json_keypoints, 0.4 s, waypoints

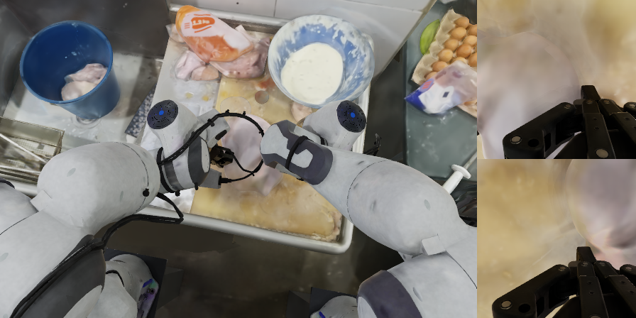R 424 -56 317, 2 29 -96, 0 96 29, 1. L 356 103 310, -1 -30 -95, 0 95 -30, 1. Camera 119 9 1345, 24 4 -97, 18 -98 0
{"right": {"points": [421.7, -91.1, 431.5, 423.5, -65.6, 313.8, 423.6, -46.0, 319.9]}, "left": {"points": [356.7, 139.8, 424.4, 355.6, 113.1, 307.0, 355.6, 93.5, 313.2]}}

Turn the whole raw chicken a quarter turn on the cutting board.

{"right": {"points": [440.6, -85.9, 427.1, 440.5, -54.0, 311.0, 440.5, -35.2, 317.9]}, "left": {"points": [335.5, 97.1, 432.1, 335.5, 65.9, 315.8, 335.6, 46.6, 322.8]}}
